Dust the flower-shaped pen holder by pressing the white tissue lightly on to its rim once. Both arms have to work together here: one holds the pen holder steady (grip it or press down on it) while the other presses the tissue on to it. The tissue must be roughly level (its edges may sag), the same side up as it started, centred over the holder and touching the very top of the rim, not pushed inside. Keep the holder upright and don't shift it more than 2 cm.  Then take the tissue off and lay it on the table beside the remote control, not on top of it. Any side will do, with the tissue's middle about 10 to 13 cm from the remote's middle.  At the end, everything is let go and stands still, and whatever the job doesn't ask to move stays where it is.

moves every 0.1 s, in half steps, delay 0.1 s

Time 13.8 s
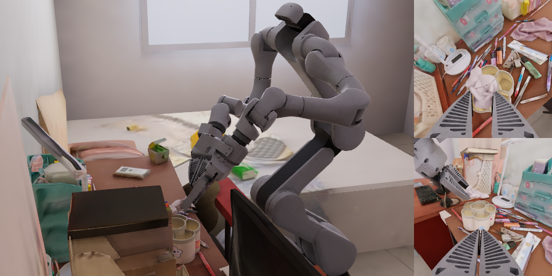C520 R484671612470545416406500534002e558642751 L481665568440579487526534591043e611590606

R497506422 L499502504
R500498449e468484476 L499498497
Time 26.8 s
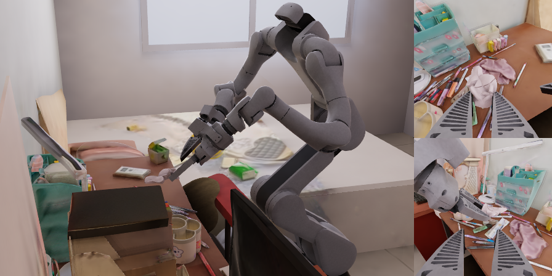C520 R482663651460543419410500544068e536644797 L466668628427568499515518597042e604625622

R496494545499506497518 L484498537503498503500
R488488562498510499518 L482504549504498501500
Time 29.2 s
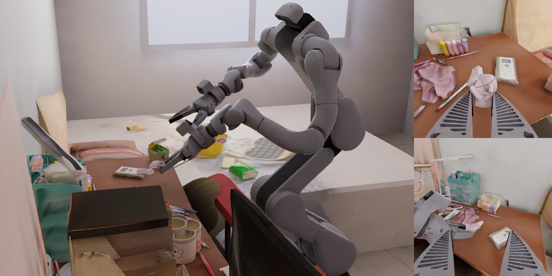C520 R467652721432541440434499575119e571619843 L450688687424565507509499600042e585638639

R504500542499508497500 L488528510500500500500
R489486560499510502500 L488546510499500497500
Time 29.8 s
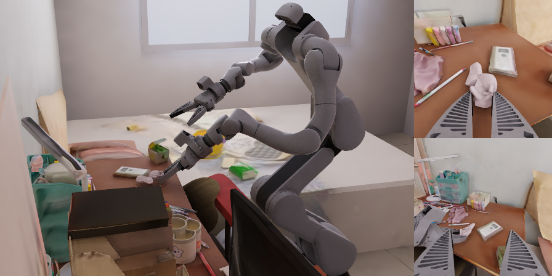C520 R466651735428541445439500580119e584612846 L449699691426566507509499600041e583639641

R494492534499506502500 L493496495
R495490526 L493496495
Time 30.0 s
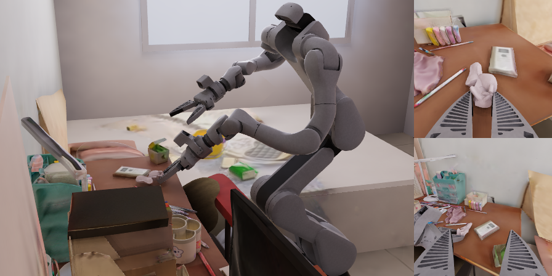C520 R465651738427541446441500581119e587611846 L449699691426566507509499600041e583639642

R495492524500504500500 L495496496
R496494522 L495496496
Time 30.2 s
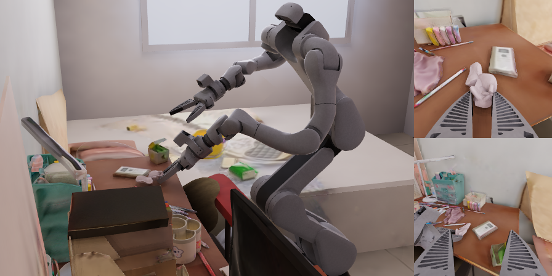C520 R465650740426541447442500581119e588610846 L448699691425566507509499600041e583639642

R499494515500504500500 L495496496
R500496511 L497498497
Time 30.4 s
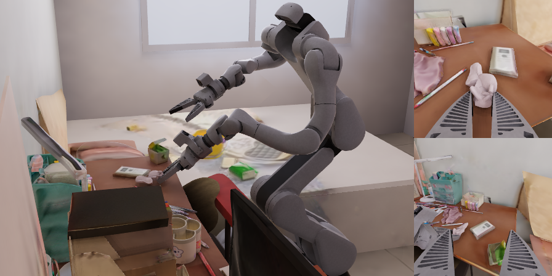C520 R464650742425541448443500582119e589610846 L448698691425566507509499600041e583639642

R498496510e504486508
R497494509e501484509
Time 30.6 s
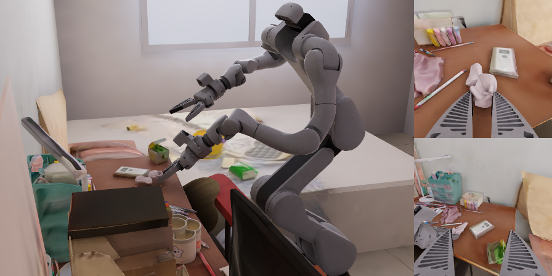C520 R464650743425541448443500582119e590609846 L448698691425566507509499600041e583639642

R498496510497502501500
R499496508
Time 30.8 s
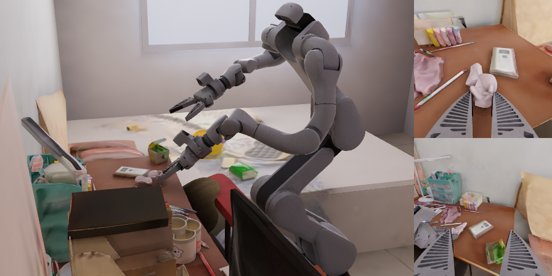C520 R464650744425541448443500582119e590608846 L448698691425566507509499600041e583639642

R498498506
R499498504
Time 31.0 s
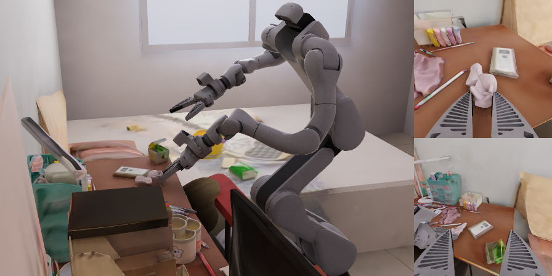C520 R464650744425541449444501583119e591607846 L448698691425566507509499600041e583639642

R497496501
R497496501
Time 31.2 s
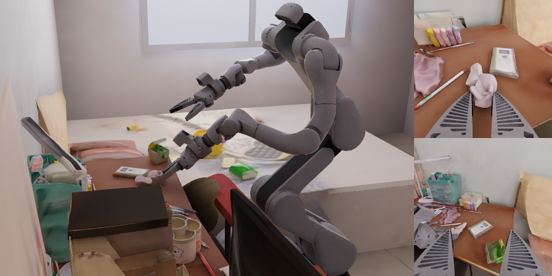C520 R464650744425541448444501583119e591607846 L448698691425566507509499600041e583639641

R497496501
R497496501
hold
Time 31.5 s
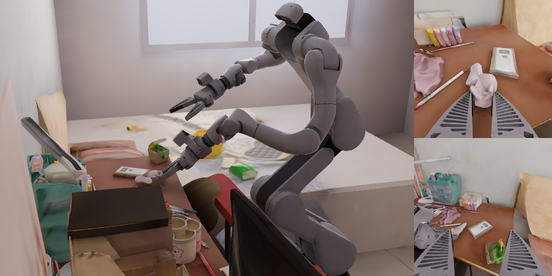C520 R464649744425541448444501583119e591607846 L448698691425566507509499600041e583639641

hold
hold
L500500500500500500527
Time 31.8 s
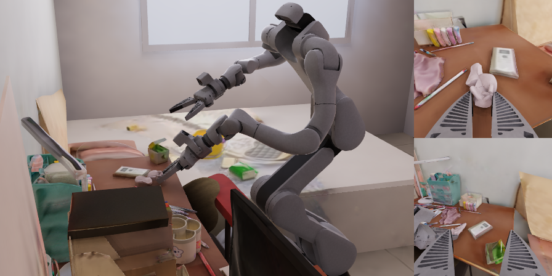C520 R464649744424540448444501583119e591607846 L448698691425566507509499600041e583639641

L500500500500500500527
L500500500500500500516
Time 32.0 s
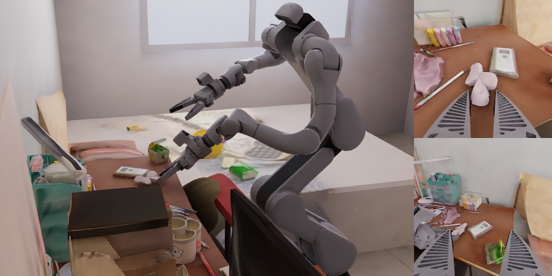C520 R464649744424540448444501583119e591607846 L448698691425566507509499600065e583639641

hold
hold
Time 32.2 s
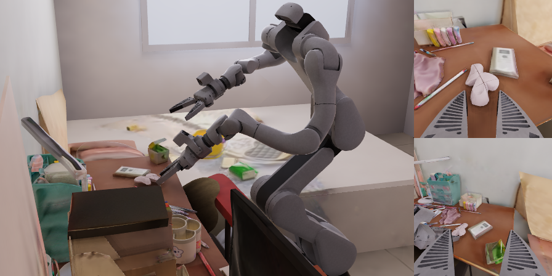C520 R464649744424540448444501583119e591607846 L448698691425566507509499600066e583639641

hold
hold
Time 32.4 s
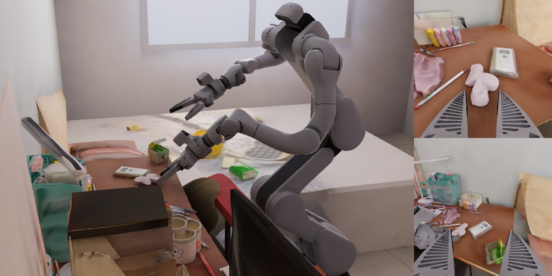C520 R464649744424540448444501583119e591607846 L448698691425566507509499600067e583639641

L511486500
L522472499
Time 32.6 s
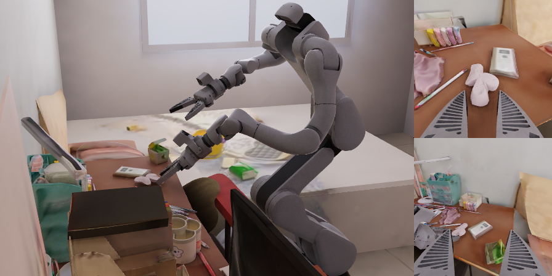C520 R464649744424540448444501583119e591607846 L448697690425566507508500600067e583639641

L537454503501500498523
L546440502501500498523
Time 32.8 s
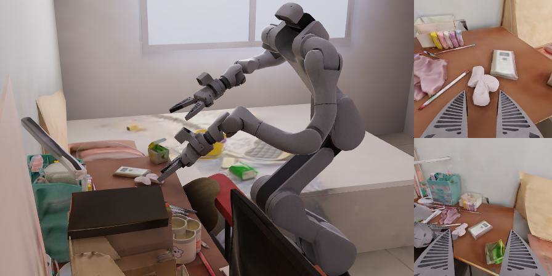C520 R464649745424540448444501583119e591607846 L451692689425566506508500600077e585640641

L554426505501502498513
L557418506
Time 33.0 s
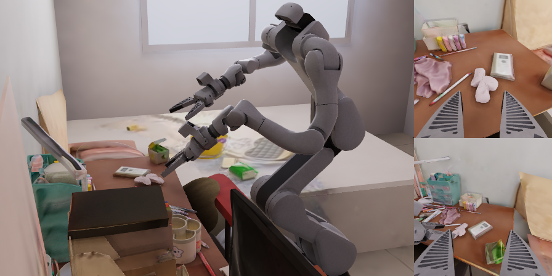C520 R464649745424540449444501583119e591607846 L456685688425566506508499600088e588641642

L535450509
L514486514e501500498
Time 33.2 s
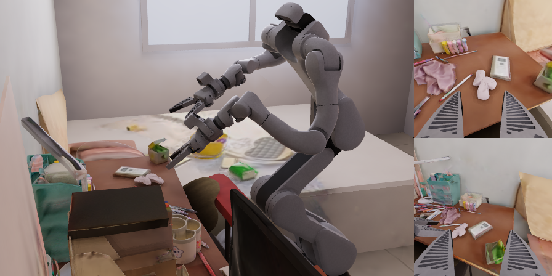C520 R464649745424540449444501583119e591607846 L460678689425566506508499600088e589641644

L504500506e499496491
hold
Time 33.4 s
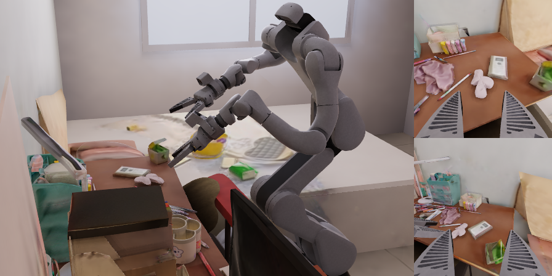C520 R464649745424540449444501583119e591607846 L460678689426566507509499600088e589641643

hold
hold
